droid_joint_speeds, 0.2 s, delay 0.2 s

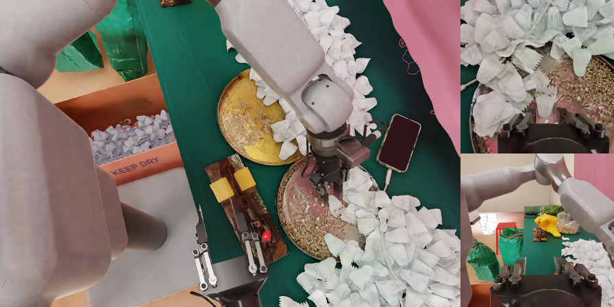R joints -39 -24 -4 129 88 15 -57, 268 -97 303, 6 97 -25, 100 -6 -1, 45. L joints 136 79 -81 -78 -95 24 19, 546 -123 15, 12 -50 -86, -97 -24 0, 30. Camera 268 -161 744, 10 30 -95, 95 -32 0

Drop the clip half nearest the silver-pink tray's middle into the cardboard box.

[0.00, 0.00, 0.00, 0.00, 0.00, 0.00, 0.00, 0.49, 0.00, 0.00, 0.00, 0.00, 0.00, 0.00, 0.00, 0.78]
